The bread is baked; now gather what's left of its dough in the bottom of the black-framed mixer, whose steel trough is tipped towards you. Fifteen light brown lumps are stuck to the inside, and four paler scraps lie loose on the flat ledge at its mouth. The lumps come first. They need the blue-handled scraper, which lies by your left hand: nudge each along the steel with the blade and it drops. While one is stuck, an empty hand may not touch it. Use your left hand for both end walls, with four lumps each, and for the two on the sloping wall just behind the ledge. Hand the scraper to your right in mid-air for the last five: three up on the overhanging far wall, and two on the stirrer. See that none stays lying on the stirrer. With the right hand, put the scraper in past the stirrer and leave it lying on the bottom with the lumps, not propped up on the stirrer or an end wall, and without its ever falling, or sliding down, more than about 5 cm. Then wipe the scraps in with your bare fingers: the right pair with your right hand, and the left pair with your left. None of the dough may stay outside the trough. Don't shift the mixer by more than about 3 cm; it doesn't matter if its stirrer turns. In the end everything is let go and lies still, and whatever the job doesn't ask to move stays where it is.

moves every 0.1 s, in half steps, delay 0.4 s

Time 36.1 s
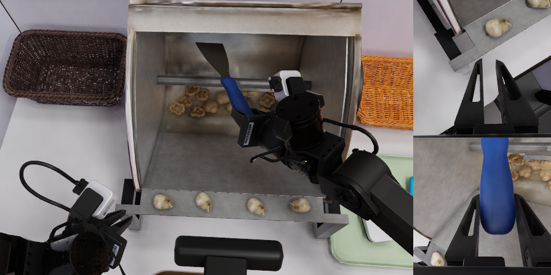C564 R520645334451551571586543529031 L470659291544570556583492445013

R548520417493504490490
R539540434490504491490
R519546471491506488490
R502544498493508488490
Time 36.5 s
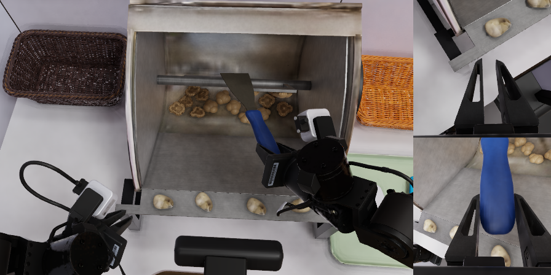C564 R530645316458556572590537524031 L470659291544570556583492445013

R492526506496506494490
R492514502
R496506500
R496504500
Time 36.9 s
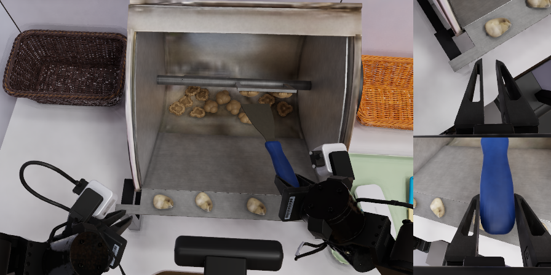C564 R537651306465562571593531518031 L470659291544570556583492445013

R496504500
R496502500
hold
hold
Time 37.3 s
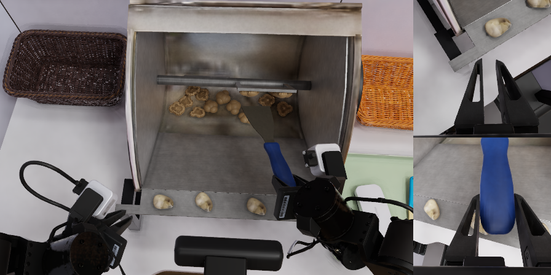C564 R537653307468564570594529516031 L470659291544570556583492445013

hold
hold
hold
R502498502506500500490
R506498504512500499490
